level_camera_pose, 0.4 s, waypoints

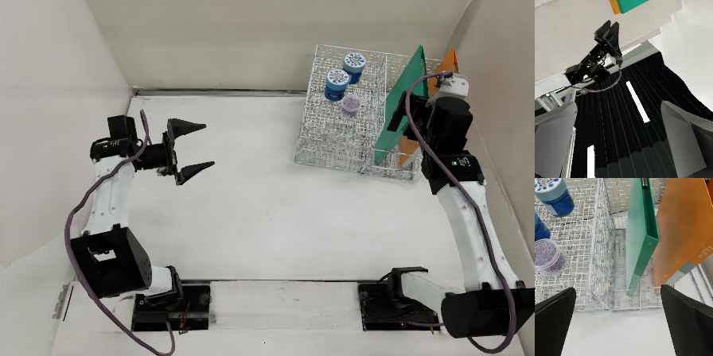R 357 622 541, 16 28 95, 98 8 -19, 87. L -156 639 464, 91 25 33, -24 -35 91, 88. Camera 953, -1 86 51, 100 1 0
R589655385516528595598508481087 L461660366591525533476465591088

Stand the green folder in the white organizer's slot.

R589661385517535592598505480088
